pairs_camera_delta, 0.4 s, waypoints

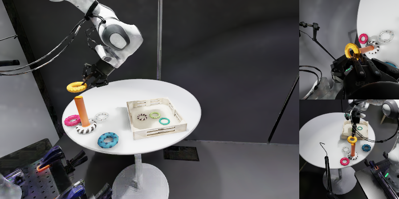R -301 -68 705, -75 61 25, 65 61 45, 24. Camera 530, -1 -87 -49

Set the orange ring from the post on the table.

position x=+20 y=+42 z=+176 rotation rx=-1.0 ry=+24.8 rz=+14.8 grip=-24
